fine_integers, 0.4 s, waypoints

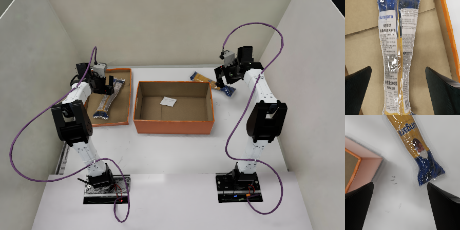R 489 -278 167, 59 29 -75, 47 -88 2, 84. L 497 370 100, 68 -16 -72, -22 -98 0, 85. Camera -165 4 933, 51 -1 -86, -2 -100 0
48886,-27840,16741,-27228,-6852,-10258,8410,49691,37024,10019,28160,-3150,11411,8506

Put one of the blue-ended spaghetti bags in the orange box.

53727,-28570,13875,-25171,-10321,-10209,8472,49677,37024,9993,28164,-3148,11402,8520
